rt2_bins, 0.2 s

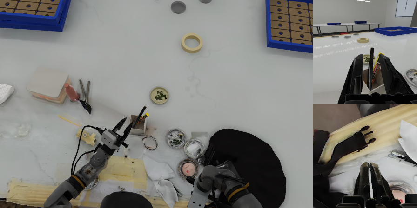R 141 -193 46, -27 9 -96, 35 94 -1, 3. L 363 82 132, 88 -47 10, -47 -88 -1, 23. Camera 39 -40 1030, 42 2 -91, 11 -99 2

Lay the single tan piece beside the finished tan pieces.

0 130 135 130 128 130 126 253 122 133 134 130 131 128 181
